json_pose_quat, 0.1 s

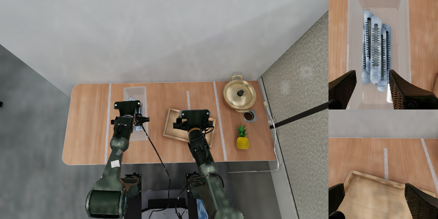R 290 -124 146, 69 2 -72, 3 -100 0, 85. L 296 148 107, 37 3 -93, 7 -100 -1, 47. Camera 62 -3 931, 32 0 -95, -1 -100 0
{"right": {"position": [0.290, -0.124, 0.146], "rotation": [0.006, -0.928, -0.012, -0.372], "gripper": 0.085}, "left": {"position": [0.296, 0.148, 0.107], "rotation": [0.011, -0.982, -0.034, -0.186], "gripper": 0.047}}

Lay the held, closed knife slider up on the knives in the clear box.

{"right": {"gripper": 0.086}, "left": {"position": [0.295, 0.146, 0.137], "rotation": [0.008, -0.981, -0.031, -0.190], "gripper": 0.080}}
